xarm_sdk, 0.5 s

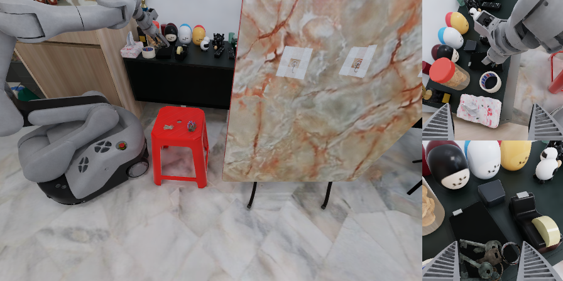R 688 162 247, 57 22 -79, 35 -94 -1, 92. L 442 228 468, 53 -2 -84, -50 -81 -29, 119. Camera 54 -1136 801, 45 51 -73, 78 -62 4
right.set_servo_cartesian([688.0, 161.8, 246.8, -179.6, -37.9, 20.1])
right.set_gripper_position(650)
left.set_servo_cartesian([441.6, 228.2, 468.0, -160.8, -26.5, -40.5])
left.set_gripper_position(842)

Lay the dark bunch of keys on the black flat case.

right.set_servo_cartesian([713.2, 171.8, 208.5, -179.8, -37.9, 20.3])
right.set_gripper_position(614)
